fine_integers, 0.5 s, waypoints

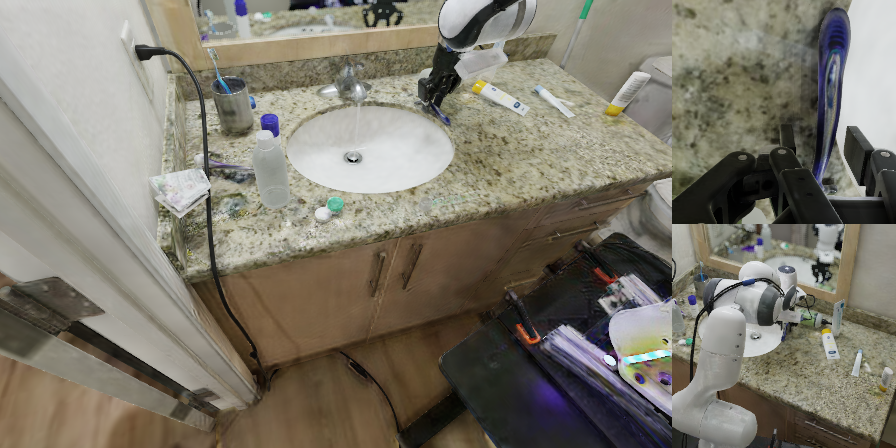R 680 -73 15, 9 1 -100, -1 100 1, 38. Camera 144 570 509, 51 -34 -79, -52 -86 3
67992,-7270,1460,-158,30560,208,3813

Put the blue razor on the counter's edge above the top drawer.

67061,-7344,1499,140,30627,6,3800
